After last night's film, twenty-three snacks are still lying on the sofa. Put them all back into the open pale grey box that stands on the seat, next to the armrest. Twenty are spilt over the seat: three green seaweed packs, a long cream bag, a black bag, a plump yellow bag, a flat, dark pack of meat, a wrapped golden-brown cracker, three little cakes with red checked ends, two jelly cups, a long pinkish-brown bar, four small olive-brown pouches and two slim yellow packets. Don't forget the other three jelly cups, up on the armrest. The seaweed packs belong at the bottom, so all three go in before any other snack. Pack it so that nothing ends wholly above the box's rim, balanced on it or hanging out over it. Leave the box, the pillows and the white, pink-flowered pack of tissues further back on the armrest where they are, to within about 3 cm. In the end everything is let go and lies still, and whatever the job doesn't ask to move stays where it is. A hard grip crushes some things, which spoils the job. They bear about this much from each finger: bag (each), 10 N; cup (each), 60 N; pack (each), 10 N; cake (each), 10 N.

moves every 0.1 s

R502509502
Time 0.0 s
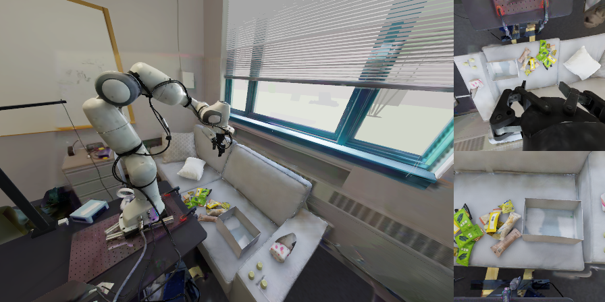C527 R492613453489599510451486586082e404511384

R505518504499499500500
R510536509498498500500
R515552514497497500500
R520569519496495501500
R524582522494493501500
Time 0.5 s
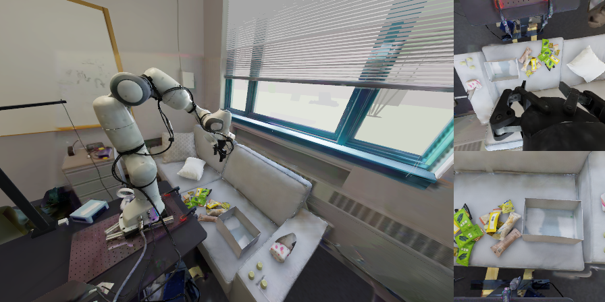C527 R495628456489599506449489586082e412513391

R527589524493492502500
R530591526493491502500
R533590528492491502500
R535590528492491502500
R535590528492491502500
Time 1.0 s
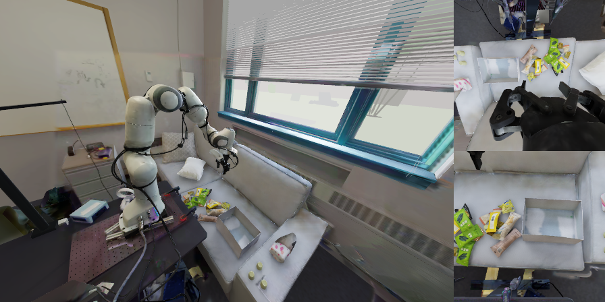C527 R502660463485599496443494582082e434522411

R536590528492490502500
R535584527493491501500
R534579526494492501500
R530566523496494501500
R527556520497495500500
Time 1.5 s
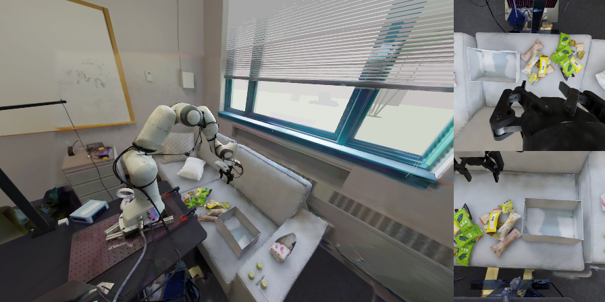C527 R509689469482597487437499577082e451542428

R523540516498496499500
R520528514499496499500
R515515511500497499500
R512506508500497499500
R509501506
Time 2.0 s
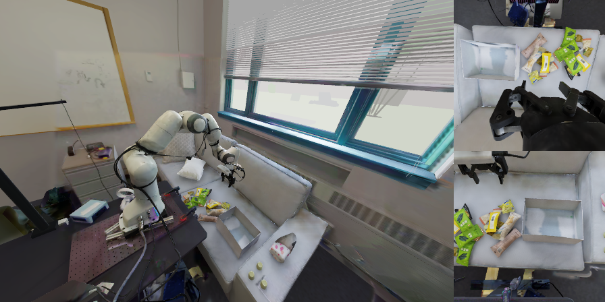C527 R513699472482597485436500576082e456552433

R507499504
R506498503
R505499502
R504499502
R502500501
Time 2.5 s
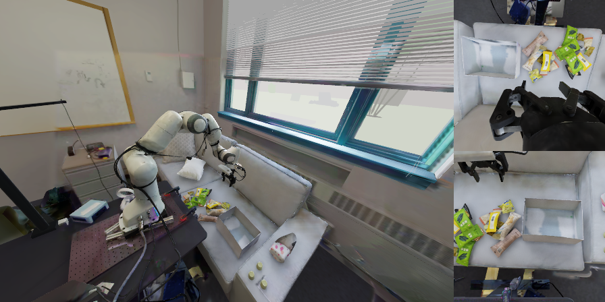C527 R515699473483597485434500575082e456552433

hold
hold
hold
hold
hold
